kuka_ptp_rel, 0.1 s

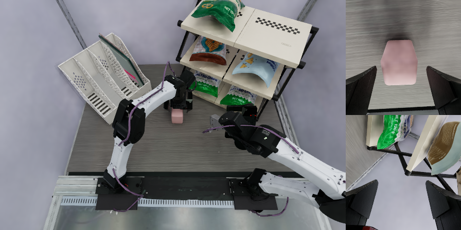R joints 51 56 55 -53 50 -53, 239 -248 259, 82 -20 -53, 55 5 83, 86. L joints -39 125 108 -58 -9 -35, 366 30 90, 29 -3 -96, -2 -100 3, 86. Camera -126 32 914, 49 3 -87, 1 -100 -2

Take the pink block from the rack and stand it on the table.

L: PTP_REL {A1 -0.25, A2 -0.87, A3 0.64, A4 -1.44, A5 -0.19, A6 -0.15}
L: GRIP(86.0)
